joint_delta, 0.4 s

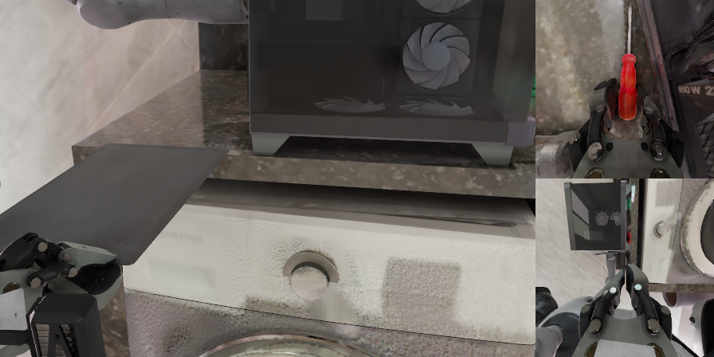R joints -128 -68 130 -97 44 -19 72, 244 -383 23, 80 59 2, 2 0 -100, 2. L joints 26 -67 -47 -54 42 -18 -50, 668 184 18, 56 -37 -74, -54 -84 0, 31. Camera 293 -827 260, 19 91 -36, 98 -21 0

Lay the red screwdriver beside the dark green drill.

R484503486485497496483498 L511514495468494520487484
